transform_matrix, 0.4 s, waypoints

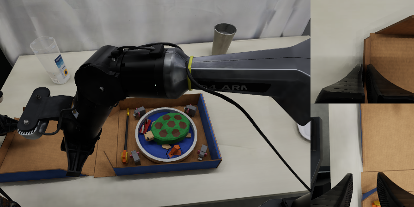R 150 190 185, 3 47 -88, 100 -5 1, 29. L 313 475 32, 42 11 -90, -1 -99 -13, 5. Camera -49 37 548, 63 -4 -78, -9 -100 -2
right matrix: 0.042 0.999 0.029 0.150 0.879 -0.051 0.475 0.190 0.475 0.006 -0.880 0.185; gripper: 0.029
left matrix: 0.907 -0.013 0.422 0.313 -0.065 -0.992 0.110 0.475 0.417 -0.127 -0.900 0.032; gripper: 0.005

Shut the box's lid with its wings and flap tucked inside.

right matrix: 0.041 0.999 0.031 0.151 0.879 -0.051 0.474 0.190 0.475 0.008 -0.880 0.185; gripper: 0.030
left matrix: 0.906 -0.026 0.422 0.312 -0.135 -0.964 0.230 0.442 0.401 -0.265 -0.877 0.140; gripper: 0.000
